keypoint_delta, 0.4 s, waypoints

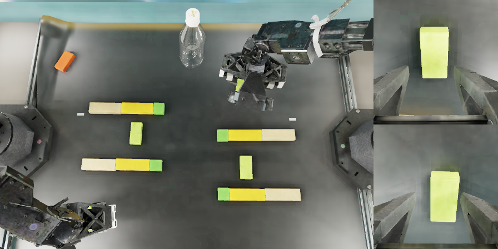R 150 669 297, 1 100 -2, -98 2 22, 42. L -227 663 -37, 0 100 0, -99 0 -11, 44. Camera 704, -1 96 27, 100 1 0

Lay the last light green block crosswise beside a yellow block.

R498497509502500501494498505 L498501495496499498505499499
